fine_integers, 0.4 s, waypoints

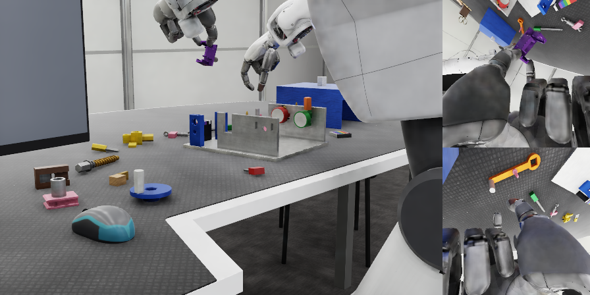R 602 -296 109, -2 4 -100, -98 22 3, 24, tips -51 -80 195, -48 -111 195, -28 -79 94, -8 -80 88, 11 -86 81. L 457 61 242, 7 -64 -76, 100 7 3, 14, tips -46 87 187, -46 113 190, -26 85 90, -5 87 85, 13 92 75. Camera -397 926 251, 67 -72 -20, -73 -68 0
60152,-29580,10899,-19513,24415,698,2416,-5096,-7970,19523,-4787,-11092,19475,-2812,-7877,9426,-754,-8028,8833,1134,-8633,8094,45651,6129,24181,17427,18497,-6005,1440,-4579,8715,18736,-4612,11266,18951,-2647,8460,9034,-496,8710,8465,1267,9230,7514

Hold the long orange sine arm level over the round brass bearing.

60729,-30600,7879,-19867,24302,91,2659,-5097,-7973,19522,-4784,-11081,19471,-2806,-7866,9438,-754,-8029,8833,1133,-8634,8094,45664,6143,24178,17419,18508,-6000,328,-4589,8683,18752,-4590,11201,18927,-2647,8460,9035,-496,8710,8466,1267,9230,7514
